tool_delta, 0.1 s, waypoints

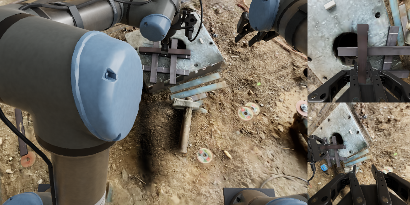R 292 561 447, -26 97 4, 96 26 -13, 44. L 40 712 525, 0 100 0, -9 0 -100, 29. Camera 748, -1 93 38, 100 1 0

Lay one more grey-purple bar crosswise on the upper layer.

R500500501500500500501 L500500500500500500508
